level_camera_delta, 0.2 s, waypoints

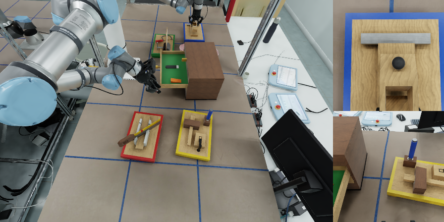R -36 730 662, 62 79 1, 1 0 -100, 37. L 288 897 1653, 0 100 8, 100 0 -4, 50. Camera 1006, 1 82 57, 100 -1 0

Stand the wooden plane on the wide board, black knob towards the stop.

R500500500500500500499 L500506499500500500460
